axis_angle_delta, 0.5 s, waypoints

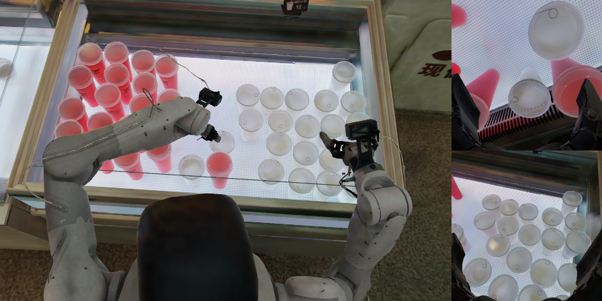R 458 -348 450, 94 24 -25, 25 -97 2, 126. L 516 45 243, 27 -11 -96, -42 -91 -1, 112. Camera -5 -48 1331, 39 1 -92, 6 -100 1

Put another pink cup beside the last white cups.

left position: -4.4 15.5 0.1; rotation: 0.17 0.30 -0.94 21.5; gripper: 11.4
